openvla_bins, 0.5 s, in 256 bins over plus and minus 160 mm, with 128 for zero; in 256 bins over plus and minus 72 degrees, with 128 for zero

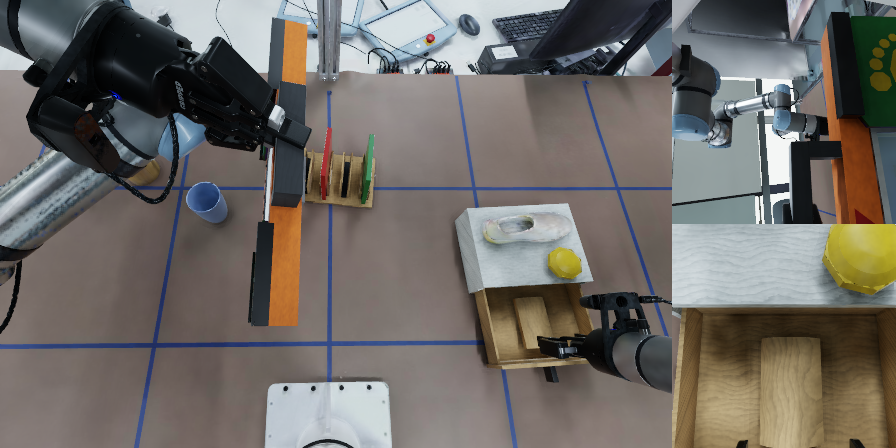R 459 239 690, -3 19 98, 100 -5 4, 76. L -40 -81 320, 90 40 19, -30 24 92, 15. Camera 820, 2 -35 -94

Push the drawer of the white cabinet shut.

130 144 115 138 128 128 224 128 128 128 128 128 128 0
